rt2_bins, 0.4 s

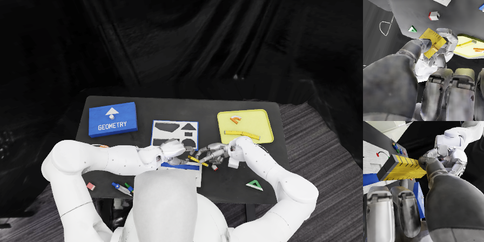R 354 -120 121, -59 80 0, -43 -31 85, 38, tips -47 -74 200, -46 -121 200, -22 -77 99, -3 -78 93, 16 -85 82. L 366 -68 150, -4 -58 -82, 86 -44 27, 22, tips -46 77 196, -48 107 195, -28 75 100, -8 77 94, 9 86 86. Camera 78 -28 1154, 43 -1 -90, -1 -100 0

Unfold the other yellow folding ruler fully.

0 128 128 128 128 128 128 175 128 128 128 128 128 128 128 128 128 128 128 128 128 128 128 127 124 122 128 128 128 201 128 128 128 128 128 128 128 128 128 128 128 128 128 128 128
